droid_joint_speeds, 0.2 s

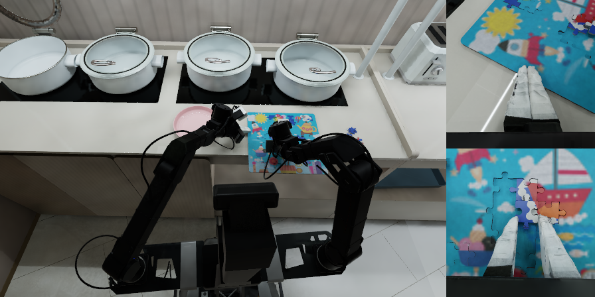R joints 24 113 -55 -8 -19 22, 410 -204 19, 67 -4 -74, -8 -100 -1, 26. L joints -36 151 -118 -1 -27 17, 489 -102 14, 36 -79 -50, -91 -41 -1, 0. Camera -113 44 809, 54 -4 -84, -6 -100 0

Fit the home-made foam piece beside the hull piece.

[-0.01, 0.01, 0.02, -0.04, 0.03, -0.03, 0.61, 0.00, 0.00, 0.00, 0.00, 0.00, 0.00, 1.00]
